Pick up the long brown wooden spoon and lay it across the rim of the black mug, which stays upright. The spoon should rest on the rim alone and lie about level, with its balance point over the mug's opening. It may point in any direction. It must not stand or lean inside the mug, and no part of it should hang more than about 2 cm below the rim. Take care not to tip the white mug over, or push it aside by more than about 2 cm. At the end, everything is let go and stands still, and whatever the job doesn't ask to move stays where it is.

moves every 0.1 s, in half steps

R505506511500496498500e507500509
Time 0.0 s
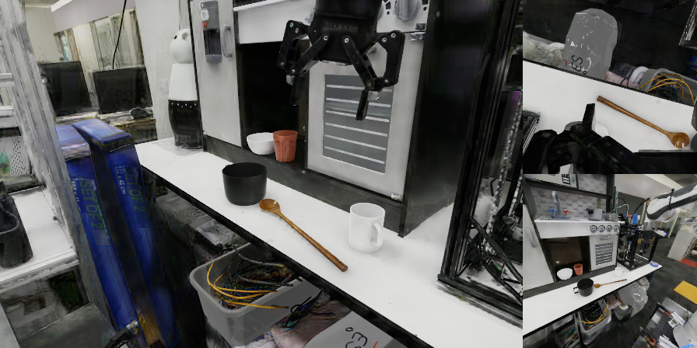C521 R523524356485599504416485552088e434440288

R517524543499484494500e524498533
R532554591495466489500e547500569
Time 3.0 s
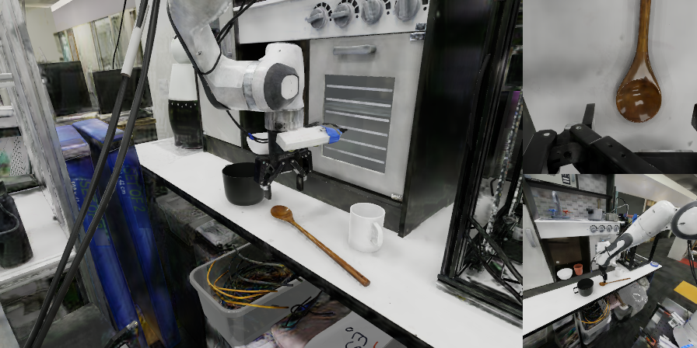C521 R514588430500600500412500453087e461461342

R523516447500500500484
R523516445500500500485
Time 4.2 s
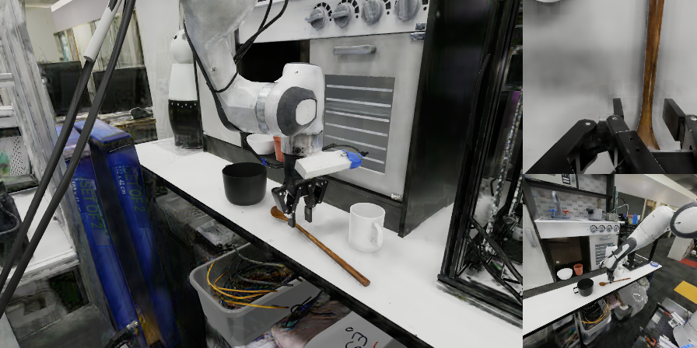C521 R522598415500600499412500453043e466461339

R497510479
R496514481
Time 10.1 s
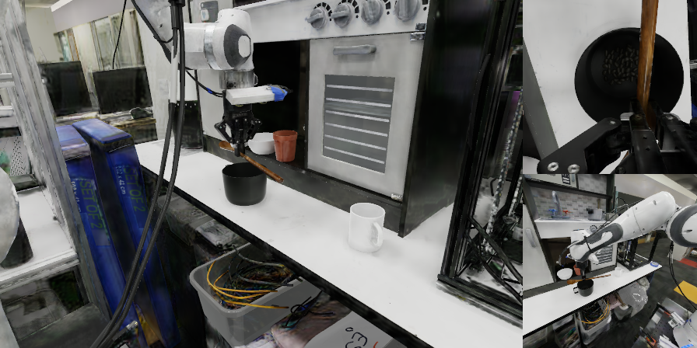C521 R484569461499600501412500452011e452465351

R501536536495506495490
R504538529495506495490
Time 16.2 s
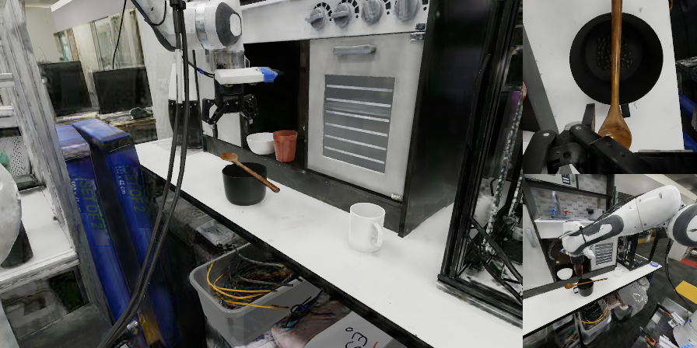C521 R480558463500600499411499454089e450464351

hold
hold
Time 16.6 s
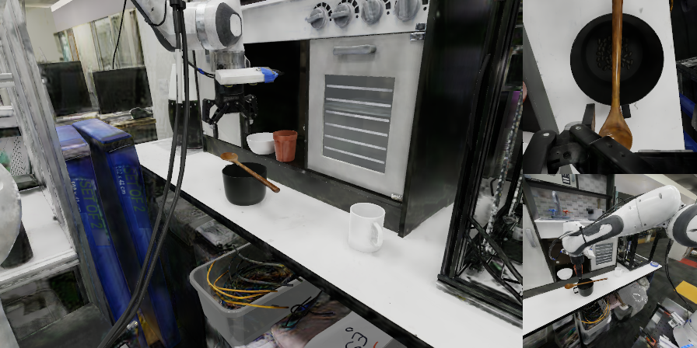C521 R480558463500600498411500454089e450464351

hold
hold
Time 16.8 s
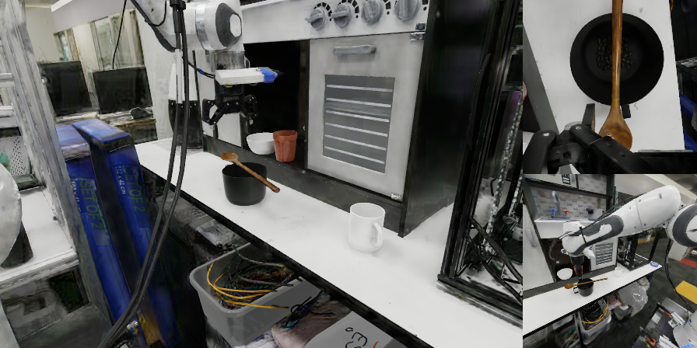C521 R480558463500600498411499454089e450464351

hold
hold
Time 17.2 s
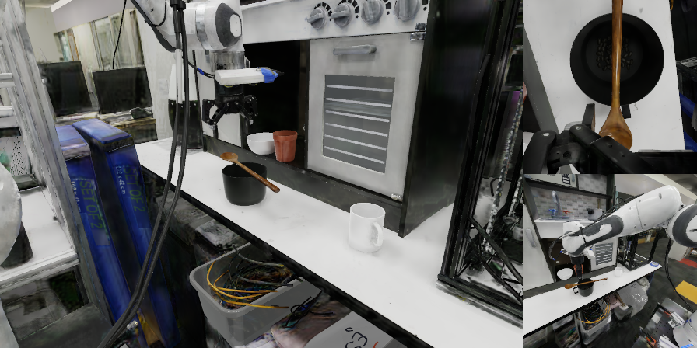C521 R480558463500600498411500454089e450464351

done
